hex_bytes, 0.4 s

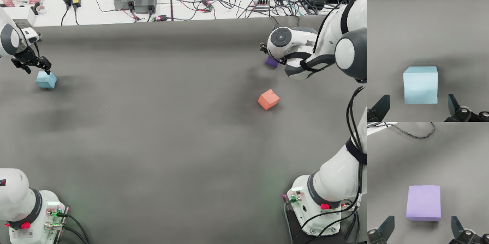R 443 952 832, 29 83 48, 85 0 -52, 85. L -672 942 727, -1 100 -1, 100 1 -4, 85. Camera 1033, 0 89 45, 100 0 0

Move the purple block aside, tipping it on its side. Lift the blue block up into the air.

7FF8048008047FF8040008067FE805800800800000
